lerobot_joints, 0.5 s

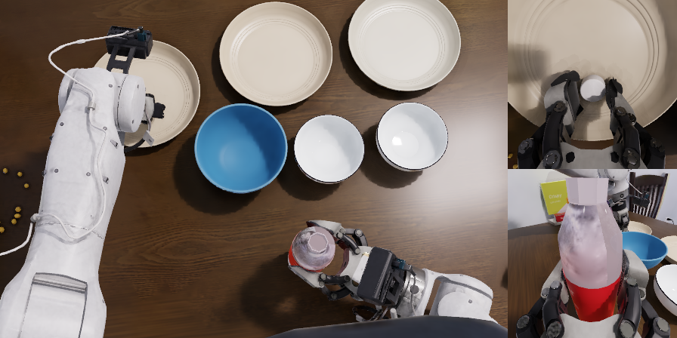R joints -103 -59 71 -97 -87 -35 -33, 305 -59 138, 50 86 11, 87 -50 0, 63. L joints 35 -89 -65 -35 70 -3 -61, 588 171 16, 30 -8 -95, -26 -97 0, 32. Camera 191 25 1045, 25 -3 -97, -12 -99 0
{"right_j1.pos": -102.9, "right_j2.pos": -59.4, "right_j3.pos": 70.9, "right_j4.pos": -97.0, "right_j5.pos": -86.8, "right_j6.pos": -34.5, "right_j7.pos": -32.9, "right_grip.pos": 53, "left_j1.pos": 34.7, "left_j2.pos": -88.7, "left_j3.pos": -65.1, "left_j4.pos": -35.4, "left_j5.pos": 69.7, "left_j6.pos": -3.0, "left_j7.pos": -61.1, "left_grip.pos": 27}

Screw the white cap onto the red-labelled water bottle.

{"right_j1.pos": -102.9, "right_j2.pos": -59.4, "right_j3.pos": 70.9, "right_j4.pos": -97.0, "right_j5.pos": -86.8, "right_j6.pos": -34.5, "right_j7.pos": -32.9, "right_grip.pos": 19, "left_j1.pos": 40.0, "left_j2.pos": -84.9, "left_j3.pos": -65.7, "left_j4.pos": -52.3, "left_j5.pos": 68.8, "left_j6.pos": -0.4, "left_j7.pos": -71.3, "left_grip.pos": 0}
